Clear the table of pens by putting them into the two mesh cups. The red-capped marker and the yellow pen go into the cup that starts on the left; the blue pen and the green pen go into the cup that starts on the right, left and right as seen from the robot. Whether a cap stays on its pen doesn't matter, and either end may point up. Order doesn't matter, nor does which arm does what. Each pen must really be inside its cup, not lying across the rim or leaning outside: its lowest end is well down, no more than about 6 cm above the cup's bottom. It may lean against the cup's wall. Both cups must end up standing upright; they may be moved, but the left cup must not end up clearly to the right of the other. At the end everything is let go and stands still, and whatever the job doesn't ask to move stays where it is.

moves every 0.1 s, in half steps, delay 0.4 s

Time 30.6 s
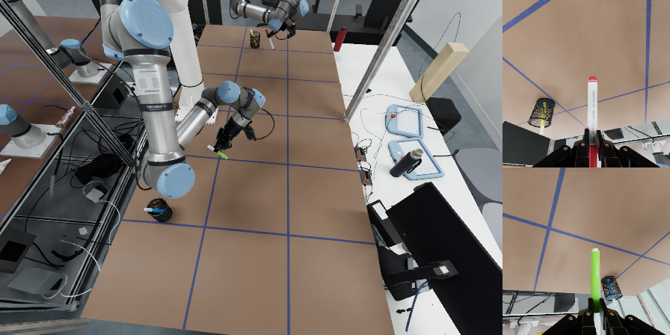C557 R454703401435568466534486407014 L532702671435568534449493414015

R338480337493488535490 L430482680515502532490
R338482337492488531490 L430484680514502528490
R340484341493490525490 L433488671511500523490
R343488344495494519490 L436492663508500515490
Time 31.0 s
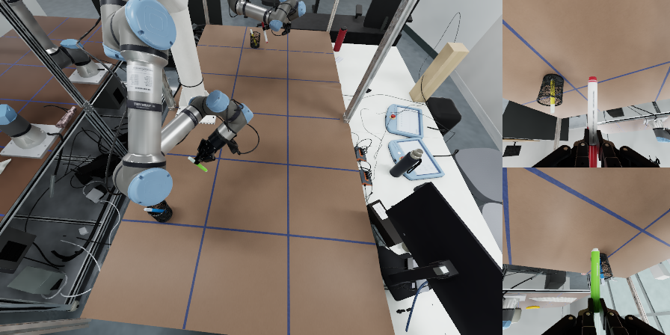C557 R434700381427554459542488410014 L524699693425553539449492414015

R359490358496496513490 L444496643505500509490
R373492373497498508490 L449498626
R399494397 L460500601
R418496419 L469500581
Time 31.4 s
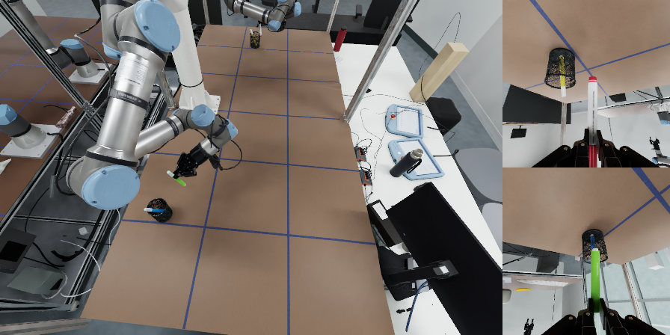C557 R415699362423544454548492413014 L516697714420542542450491414015

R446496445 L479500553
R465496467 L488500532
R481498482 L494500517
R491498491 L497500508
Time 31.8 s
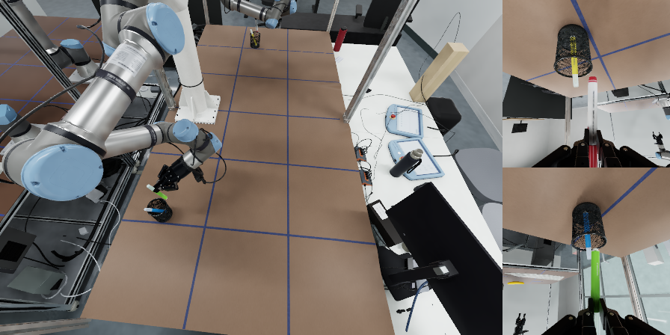C557 R400699348422541452549492413014 L511697728419540543450491414015

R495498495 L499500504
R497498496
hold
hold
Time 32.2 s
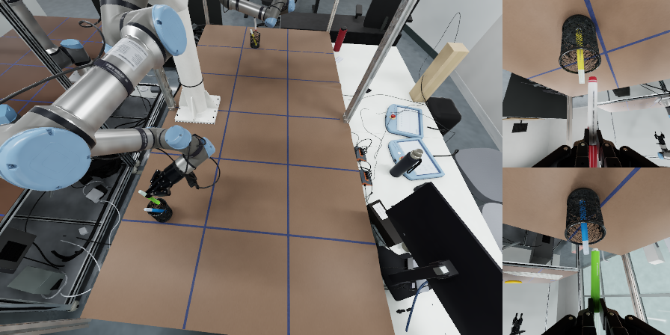C557 R396699344422541452549493413014 L509698732419540543450491414015

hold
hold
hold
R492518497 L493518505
